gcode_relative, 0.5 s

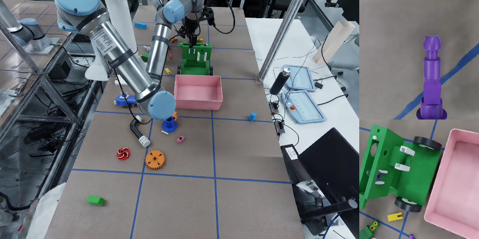R 419 -196 431, -8 31 -95, 28 -91 -32, 88. L 448 411 52, 26 25 -93, -69 72 0, 14. Camera 420 -1132 1012, -3 57 -82, 100 5 0

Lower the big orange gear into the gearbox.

T1 G91 G1 X17.9 Y-78.7 Z-110.3 A-3.4 B-1.3 C2.6 S87.6
T2 G91 G1 X0.0 Y0.0 Z0.0 A0.0 B0.0 C0.0 S0.1
